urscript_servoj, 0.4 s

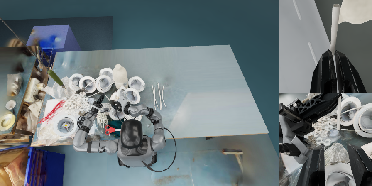R joints -75 -14 27 -16 100 51 -47, 277 140 211, 47 84 -27, 82 -53 -24, 29. L joints 87 105 79 -15 22 4 41, 336 210 240, 84 -49 24, 44 34 -83, 4. Camera -129 -23 1151, 46 -2 -89, -4 -100 0
servoj([-1.3019, -0.2480, 0.4639, -0.2740, 1.7416, 0.8957, -0.8193]) # right
rq_move(162) # right
servoj([1.5220, 1.8352, 1.3845, -0.2588, 0.3866, 0.0760, 0.7135]) # left
rq_move(242) # left

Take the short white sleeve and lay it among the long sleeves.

servoj([-1.3121, -0.2184, 0.4184, -0.2770, 1.7973, 0.8530, -0.9225]) # right
rq_move(179) # right
servoj([1.5206, 1.8522, 1.3859, -0.3106, 0.4012, 0.1216, 0.7034]) # left
rq_move(255) # left
